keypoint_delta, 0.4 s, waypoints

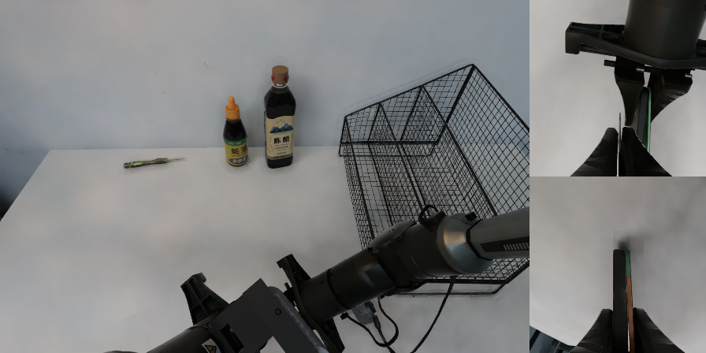R 7 514 185, -69 72 -8, 48 38 -79, 10. L -19 406 149, 33 76 56, 59 30 -75, 1. Camera 556, -1 73 69, 100 2 0

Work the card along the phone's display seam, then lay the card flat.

R500500501500498492496495500 L468483609462530464456542446
